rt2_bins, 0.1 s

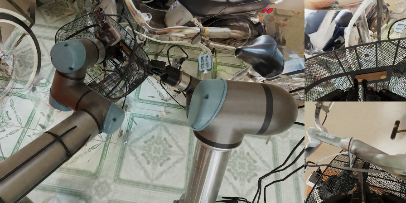R 572 -20 639, 18 86 47, 34 40 -85, 8. L 606 59 686, 67 -31 -67, -70 -55 -45, 10. Camera 57 -24 1304, 45 -4 -89, -6 -100 2

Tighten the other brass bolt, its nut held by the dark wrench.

0 128 128 128 128 128 128 254 128 128 128 138 117 125 248
